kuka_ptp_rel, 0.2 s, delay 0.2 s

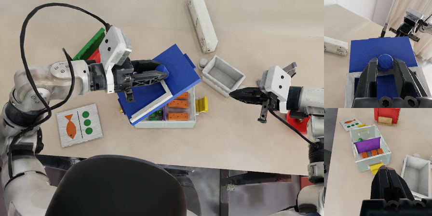R joints -46 -67 35 28 50 -5 78, 307 -153 126, 11 87 -48, 99 -13 1, 0. L joints -49 48 -6 -21 -88 64 -5, 297 14 211, 39 -88 -28, -84 -46 27, 20. Camera 76 -27 682, 30 5 -95, 17 -99 0

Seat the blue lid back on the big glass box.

L: PTP_REL {A1 -3.30, A2 0.92, A3 -8.65, A4 5.01, A5 11.65, A6 -4.66, A7 -14.15}
L: GRIP(0.0)
